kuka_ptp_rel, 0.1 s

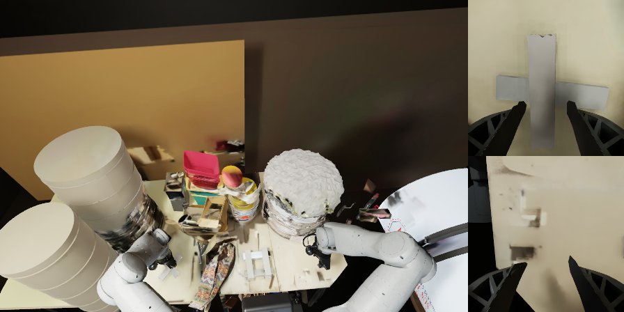R joints 44 -43 -85 -108 44 16 35, 340 -330 99, 0 0 -100, 100 -1 0, 50. L joints 157 45 -104 -80 92 -31 26, 409 401 60, 1 0 -100, 63 77 1, 48. Camera -63 68 1275, 70 -4 -71, -9 -100 -3

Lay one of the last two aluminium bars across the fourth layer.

R: GRIP(50.5)
L: PTP_REL {A1 1.09, A2 0.19, A3 -0.32, A4 0.56, A5 -0.15, A6 0.34, A7 -0.22}
L: GRIP(48.4)
